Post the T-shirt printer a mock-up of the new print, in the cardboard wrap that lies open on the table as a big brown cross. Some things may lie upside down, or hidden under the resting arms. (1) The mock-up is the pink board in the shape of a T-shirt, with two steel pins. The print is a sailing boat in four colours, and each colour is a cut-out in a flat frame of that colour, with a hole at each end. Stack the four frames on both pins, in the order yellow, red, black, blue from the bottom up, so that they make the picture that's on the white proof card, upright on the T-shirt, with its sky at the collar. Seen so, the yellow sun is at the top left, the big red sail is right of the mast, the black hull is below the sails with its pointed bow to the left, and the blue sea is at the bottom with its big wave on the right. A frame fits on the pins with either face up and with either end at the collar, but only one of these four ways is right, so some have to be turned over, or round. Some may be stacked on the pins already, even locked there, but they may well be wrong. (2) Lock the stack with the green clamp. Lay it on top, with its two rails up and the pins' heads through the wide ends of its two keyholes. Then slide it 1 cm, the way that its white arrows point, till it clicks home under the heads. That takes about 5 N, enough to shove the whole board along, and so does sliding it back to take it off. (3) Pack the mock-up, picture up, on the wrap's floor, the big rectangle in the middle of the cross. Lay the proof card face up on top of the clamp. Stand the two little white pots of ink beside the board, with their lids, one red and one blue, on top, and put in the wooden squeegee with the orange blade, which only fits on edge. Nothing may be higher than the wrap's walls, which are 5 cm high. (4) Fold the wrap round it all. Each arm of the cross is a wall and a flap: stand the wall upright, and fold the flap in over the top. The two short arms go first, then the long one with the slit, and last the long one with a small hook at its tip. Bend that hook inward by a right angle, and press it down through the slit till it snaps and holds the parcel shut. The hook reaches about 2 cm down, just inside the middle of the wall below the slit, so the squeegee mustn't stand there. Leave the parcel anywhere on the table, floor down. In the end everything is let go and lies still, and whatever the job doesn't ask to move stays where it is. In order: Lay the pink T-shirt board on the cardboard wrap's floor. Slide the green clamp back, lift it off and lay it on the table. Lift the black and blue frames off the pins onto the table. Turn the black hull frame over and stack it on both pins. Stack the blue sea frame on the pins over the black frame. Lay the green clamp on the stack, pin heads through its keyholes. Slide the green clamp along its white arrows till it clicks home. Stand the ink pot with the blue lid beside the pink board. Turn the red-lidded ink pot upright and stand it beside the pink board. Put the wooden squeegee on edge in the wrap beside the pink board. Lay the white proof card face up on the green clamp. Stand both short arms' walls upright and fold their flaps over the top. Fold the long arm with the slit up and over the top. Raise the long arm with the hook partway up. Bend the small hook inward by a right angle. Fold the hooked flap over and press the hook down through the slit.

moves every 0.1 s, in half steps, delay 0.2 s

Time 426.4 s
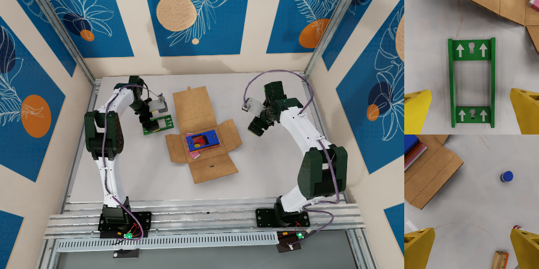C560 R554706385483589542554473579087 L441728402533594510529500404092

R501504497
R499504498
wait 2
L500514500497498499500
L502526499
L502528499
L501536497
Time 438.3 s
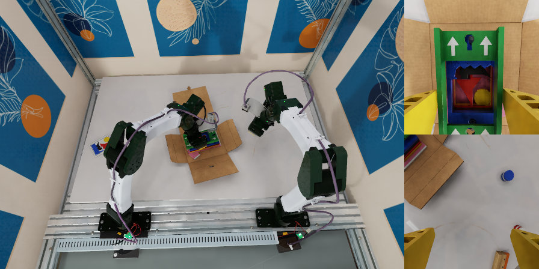C560 R555706384483589541554473580087 L494727376532594510529500404072

L503490501
L503494501
hold
hold
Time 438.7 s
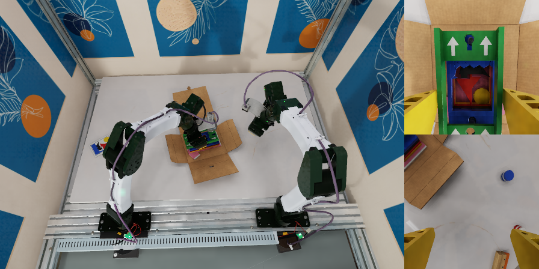C560 R555706384483589541554473580087 L494726376533594510529500404072

hold
L503504498
L506508494
L506510494
L506508494
L508502497
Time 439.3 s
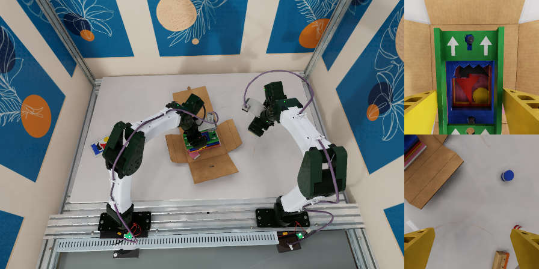C560 R555706384483589541554473580087 L494727375532594509529499404072

L507502500
L507502500
L507502500
L506500501
L506500501
L506500501
L506500501
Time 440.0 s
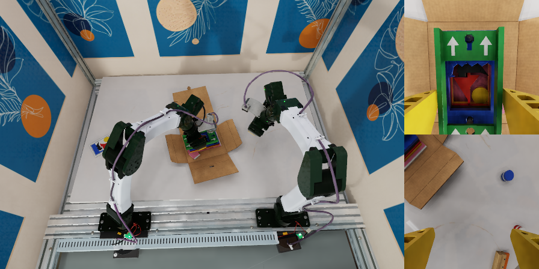C560 R555706384483589541554473580087 L494727375532594509529499404072

hold
hold
hold
hold
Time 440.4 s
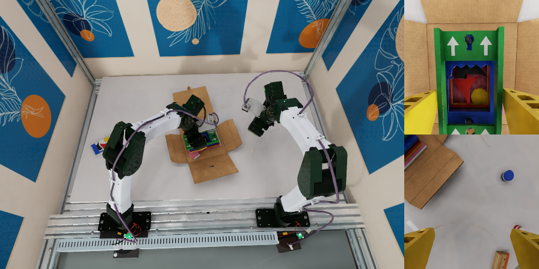C560 R555706384483589541554473580087 L494727375533594509528500404072

hold
L499504503
L499508506
L499514506
L498520504
L497524502
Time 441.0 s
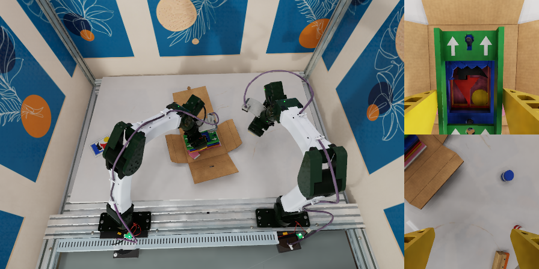C560 R555706384483589541554473580087 L495727375533594510529500404072

L497522502
L498518504
L498516504
L497518502
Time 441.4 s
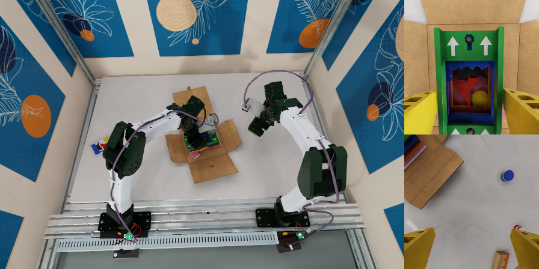C560 R555706384483589541554473580087 L495728375534594511529500404072

L497518502
L496518500
L496518500
L496516500
L497516499
L497516499
L497516499
L497514499
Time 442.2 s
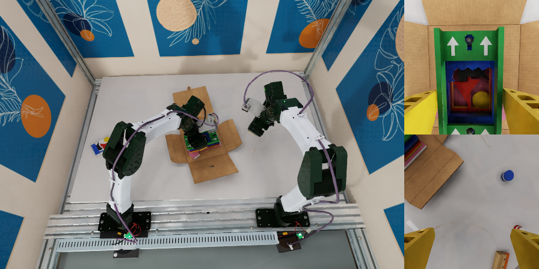C560 R555706384483589541554473580087 L495728375534593511529501404072

L500504500
hold
hold
R489502497497492502500 L500500500501502502517
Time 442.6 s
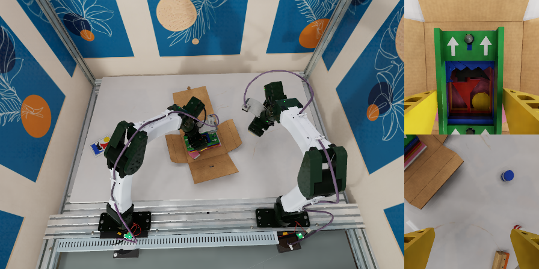C560 R555706384483589541554473580087 L495730375533594510529500404072

R477504498495484503500 L500500500501502502517
R467506497491478505500 L499474498501500502512
R463506497491474505500 L497446499
R446508493488464507506 L497422499
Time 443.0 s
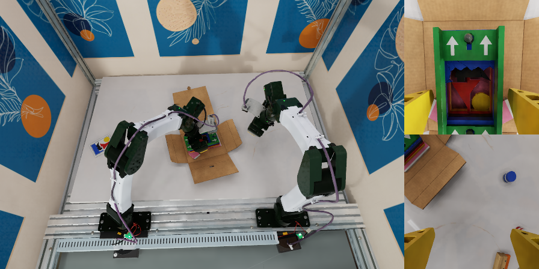C560 R553707384481590539552476582087 L495730375533594510529500404087

R433512490487454510506 L497400499
R430512489486452511500 L465410489
R437514485486454511500 L433424476
R440510483488458512500 L409434467
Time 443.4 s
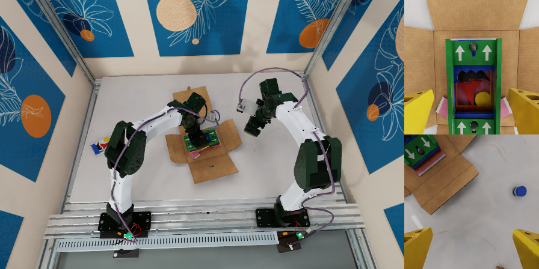C560 R546709385471591530538482591093 L496723377533594510529500404087

R441510480490458514500 L396438465
R439510481488458515500 L399444466
R440510483488460515500 L410450461499504498500
R440510483488460515500 L444488466498506497465
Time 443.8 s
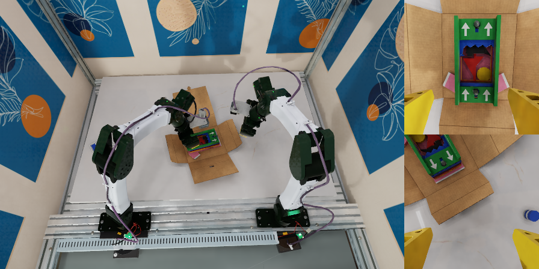C560 R538710385462590519521488597093 L482718374531594512531501405087

R440510479489460516500 L473524472498508497465
R441510477489460516500 L494548478498508497482
R433512476487456520500 L505524492503506493500
R425514474484452524500 L510500505505504490500
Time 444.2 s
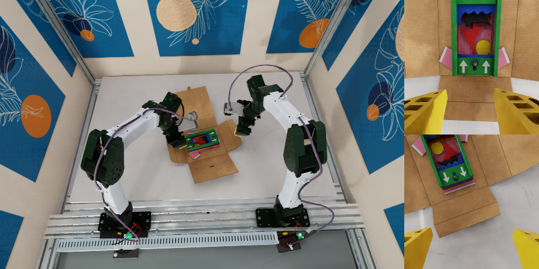C560 R530712385454588509504492600093 L473723369528596507530498405053

R417516472485450528500 L512488509505504490500
R417516469483450529500 L510488501502504492500
R438508468486462523500 L506490499501504494500
R462518472489474516500 L505490497501504494500
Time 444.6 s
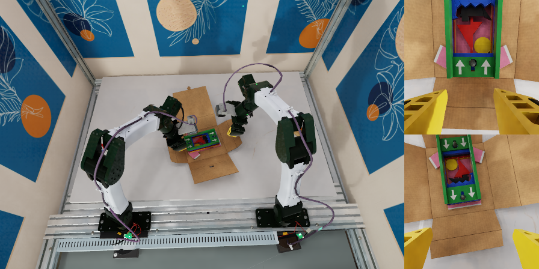C560 R519715385444583494483496598093 L474724370530595510530500405053

R482526471490486511500 L505492497
R488536477491490508500 L503492498
R491546477490494506500 L501492497
R492548479490494504500 L499492498
